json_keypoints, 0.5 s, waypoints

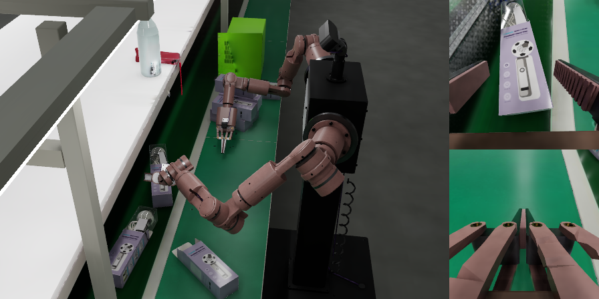R 367 -246 46, 1 70 -71, 100 -1 0, 0. L 559 58 97, 26 -74 -62, -97 -17 -19, 80. Camera 114 1551 1291, 11 -82 -56, -99 -14 0
{"right": {"points": [365.9, -330.8, 131.1, 356.7, -246.3, 45.8, 376.7, -246.4, 45.8]}, "left": {"points": [528.5, 147.0, 170.8, 510.8, 49.1, 87.1, 607.7, 66.3, 106.6]}}

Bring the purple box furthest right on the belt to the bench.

{"right": {"points": [366.0, -330.9, 131.1, 356.7, -246.4, 45.8, 376.7, -246.6, 45.7]}, "left": {"points": [535.0, 144.1, 147.4, 514.1, 47.0, 63.2, 612.2, 61.0, 83.4]}}
